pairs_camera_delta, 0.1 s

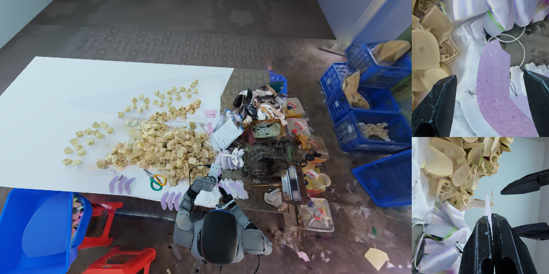R 87 313 983, -56 -71 42, -17 -40 -90, 1. L 65 230 988, 30 -10 95, 94 22 -27, 48. Camera 1109, 0 -46 -89

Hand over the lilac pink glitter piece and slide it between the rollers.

R: position x=+0 y=+0 z=+0 grip=-1 | L: position x=-1 y=-1 z=-1 rotation rx=+0.7 ry=+0.4 rz=-0.1 grip=+1
